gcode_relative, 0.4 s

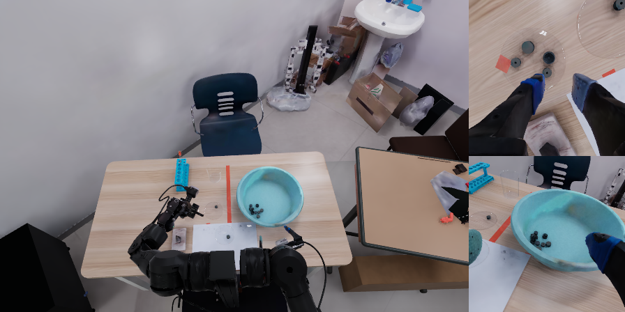R 171 -172 225, 95 27 -18, 30 -95 12, 94. L 345 166 79, 32 -16 -93, -47 -88 -1, 24. Camera -147 -27 1238, 56 -1 -83, -5 -100 -2

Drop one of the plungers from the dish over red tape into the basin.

T2 G91 G1 X-1.0 Y11.8 Z-27.5 A0.1 B0.3 C1.1 S22.8
